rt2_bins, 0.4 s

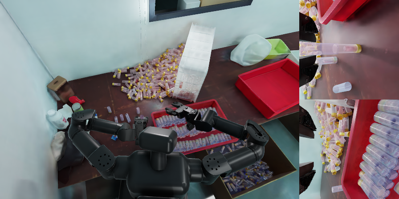R 497 -89 173, 64 54 -54, -64 77 1, 46. L 421 111 119, 72 0 -69, -1 100 0, 25. Camera -184 32 1234, 57 2 -82, 4 -100 0

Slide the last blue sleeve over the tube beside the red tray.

0 128 128 128 128 128 128 112 125 128 123 127 110 127 208
